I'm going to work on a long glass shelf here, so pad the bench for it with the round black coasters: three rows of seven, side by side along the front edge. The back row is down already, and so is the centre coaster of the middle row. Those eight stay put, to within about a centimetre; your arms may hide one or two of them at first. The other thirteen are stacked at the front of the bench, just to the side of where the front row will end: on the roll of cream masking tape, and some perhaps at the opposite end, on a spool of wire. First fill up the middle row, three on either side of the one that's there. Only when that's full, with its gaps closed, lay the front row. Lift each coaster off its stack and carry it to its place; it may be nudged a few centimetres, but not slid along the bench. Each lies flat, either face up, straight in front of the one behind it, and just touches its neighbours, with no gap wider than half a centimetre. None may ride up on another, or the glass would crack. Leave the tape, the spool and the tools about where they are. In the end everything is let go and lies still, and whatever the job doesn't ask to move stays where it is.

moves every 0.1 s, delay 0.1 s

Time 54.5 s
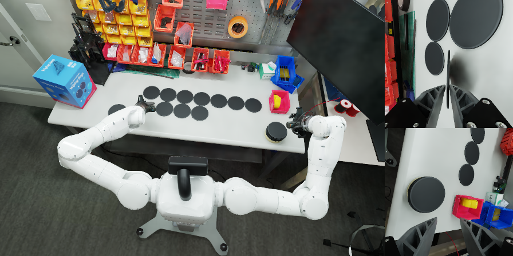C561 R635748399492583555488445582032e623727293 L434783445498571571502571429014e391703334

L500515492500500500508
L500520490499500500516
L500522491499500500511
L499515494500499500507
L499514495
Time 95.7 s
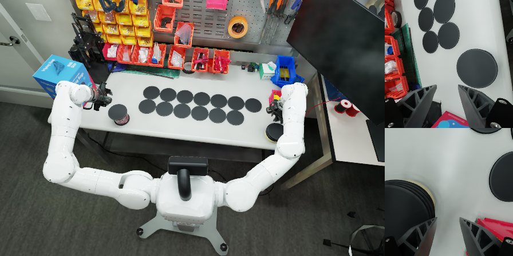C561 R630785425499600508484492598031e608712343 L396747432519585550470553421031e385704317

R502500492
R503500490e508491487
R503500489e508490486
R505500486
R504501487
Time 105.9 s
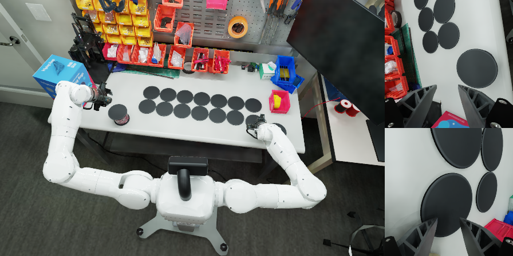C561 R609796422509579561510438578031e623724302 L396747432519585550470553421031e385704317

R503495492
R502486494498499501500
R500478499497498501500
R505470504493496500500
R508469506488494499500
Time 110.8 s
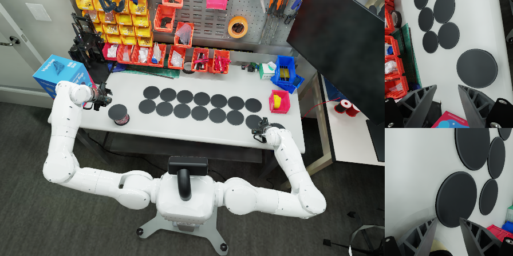C561 R611795416498579562497438579031e623730293 L396747432519585550470553421031e385704317

R499503499
hold
hold
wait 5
R499502502
R497504504
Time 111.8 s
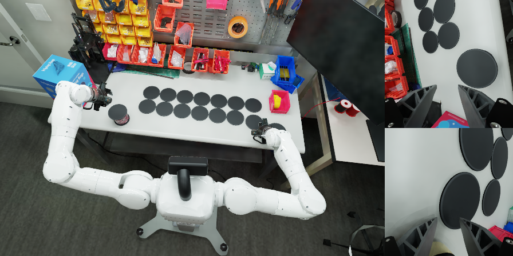C561 R610796416498579562496438579031e623730293 L396747432519585550470553421031e385704317

R498504504
R500502504
R501501504
R501500504
R500500504
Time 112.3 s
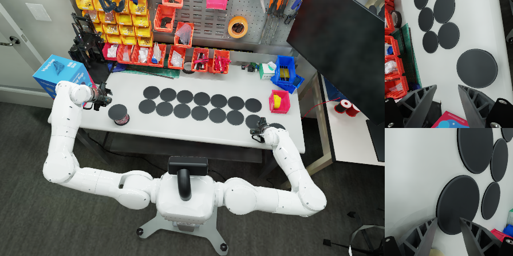C561 R609797418497579561496438579031e623728296 L396747432519585550470553421031e385704317

R500500504
R500501504
R501501504
R501500505
R501500505
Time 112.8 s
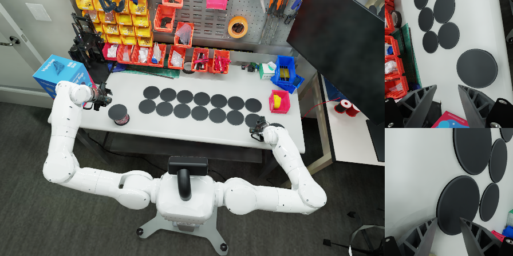C561 R608797420497579561496438579031e623727298 L396747432519585550470553421031e385704317

R500500504
R500501504
R501501503
R502501501
hold
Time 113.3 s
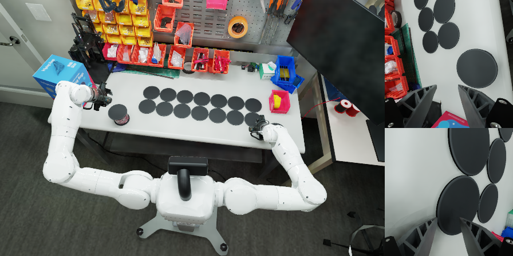C561 R608797422497579562496438579031e623726300 L396747432519585550470553421031e385704317

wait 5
R502496496
R502492493
R501482496499500500500
R499473501498499500500
R503467506494498499500
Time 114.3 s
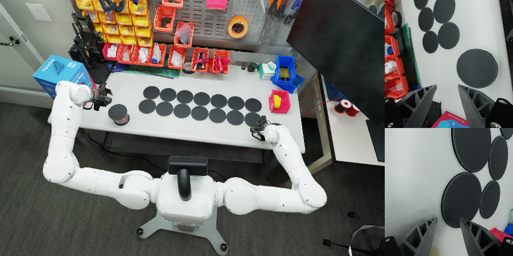C561 R609793419498581558497442581031e623724301 L396747432519585550470553421031e385704317

R508465507490497498500
R516467512487496497500
R521472514484496497500
R527482516483497496500
R528490516484497496500
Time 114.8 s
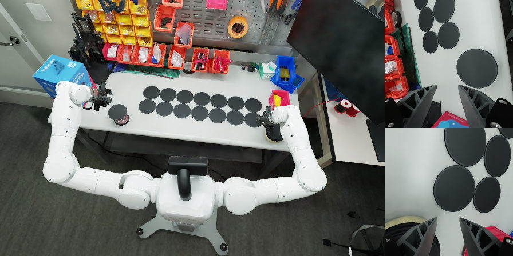C561 R617781422496594534490465593031e620714316 L396747432519585550470553421031e385704317

R520497510489498497500
R517501508491499498500
R515503506491498499500
R515503507492499498500
R512503505494499498500
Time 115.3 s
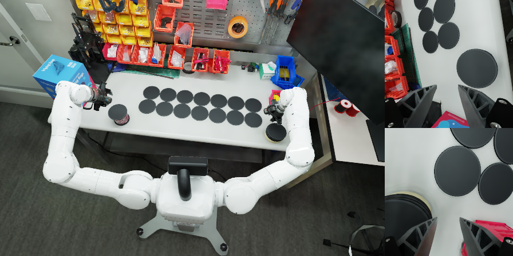C561 R626781425498599517486483598031e612707334 L396747432519585550470553421031e385704317

R507501504496499499500
R504503503
R503504503498499499500
R503505502497499499500e489498513
R503505502497499500500
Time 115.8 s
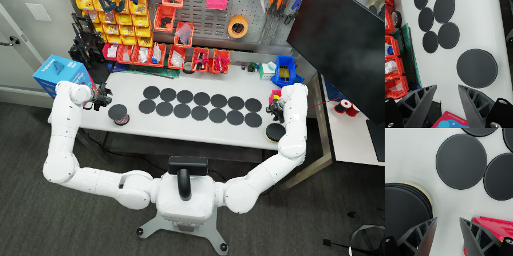C561 R628784427498599511485489598031e607708342 L396747432519585550470553421031e385704317

R507505502497499499500
R504504501
R500502501
hold
R498499501
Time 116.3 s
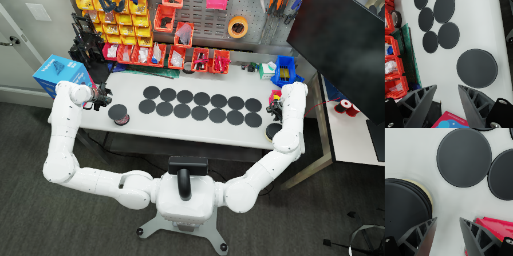C561 R630785427499600509484491598031e604708345 L396747432519585550470553421031e385704317

R498499501
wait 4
R499503498
R499506496
R501504494
R503501493
R504500491
R504500489
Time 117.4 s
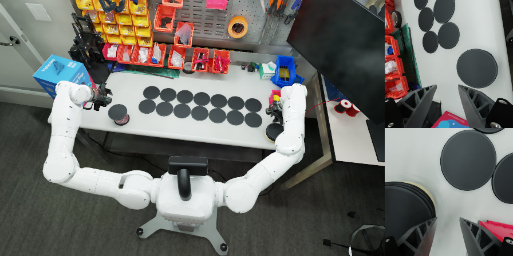C561 R629786424498600508484491598031e607707342 L396747432519585550470553421031e385704317

R504500488e507490487
R504500487e506490487
R506500485
R505500486
R503493492507501501500
